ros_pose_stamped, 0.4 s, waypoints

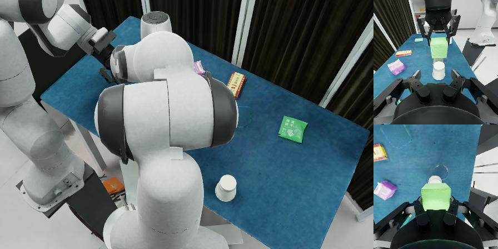R 387 125 159, -3 1 -100, -99 -10 3, 61. L 387 270 142, 10 -85 -52, -100 -10 -2, 85. Camera -84 -366 1062, 41 33 -85, 62 -78 0
right_pose: {position: {x: 0.3871, y: 0.1255, z: 0.1587}, orientation: {x: 0.740, y: -0.672, z: -0.012, w: 0.007}}
right_gripper: {position: 0.0612}
left_pose: {position: {x: 0.3867, y: 0.2702, z: 0.1416}, orientation: {x: 0.641, y: -0.590, z: 0.371, w: 0.322}}
left_gripper: {position: 0.0849}

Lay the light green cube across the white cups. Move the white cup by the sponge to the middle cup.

right_pose: {position: {x: 0.3887, y: 0.1439, z: 0.1429}, orientation: {x: 0.735, y: -0.678, z: -0.004, w: -0.001}}
right_gripper: {position: 0.0500}
left_pose: {position: {x: 0.3766, y: 0.2711, z: 0.1513}, orientation: {x: 0.637, y: -0.587, z: 0.367, w: 0.341}}
